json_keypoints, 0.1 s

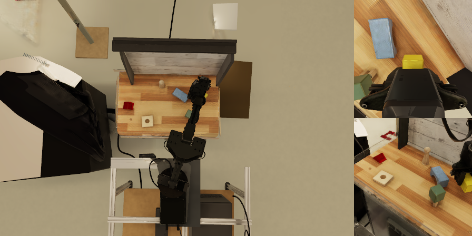R 331 -95 51, 1 0 -100, 79 -62 1, 28. Camera 98 -7 1287, 11 0 -99, 2 -100 0
{"arm": {"points": [329.0, -95.0, 171.3, 311.8, -80.2, 51.1, 349.2, -109.6, 51.6]}}

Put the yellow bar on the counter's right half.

{"arm": {"points": [330.6, -99.3, 157.7, 316.1, -87.2, 37.7, 345.4, -110.2, 37.6]}}
